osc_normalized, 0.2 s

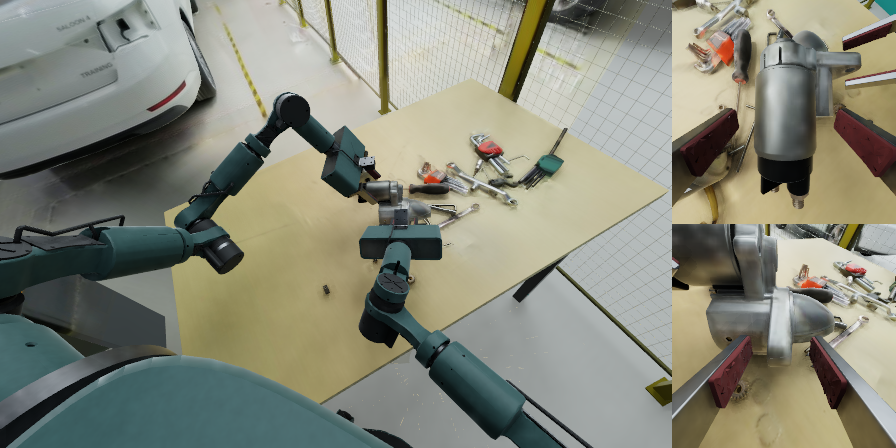R 636 149 78, 80 20 -56, 31 -95 11, 43. L 692 249 109, 17 -56 -81, -95 -30 1, 75. Base. Head 29 56. Camera 249 29 650, 46 38 -80, 45 -88 -16

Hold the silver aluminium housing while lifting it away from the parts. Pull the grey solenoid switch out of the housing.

[0.014, 0.005, -0.014, 0.000, 0.000, 0.000, 0.01, 0.000, -0.012, -0.015, 0.000, 0.000, 0.000, -0.72, 0.000, 0.000, 0.000, 0.000, 0.000]
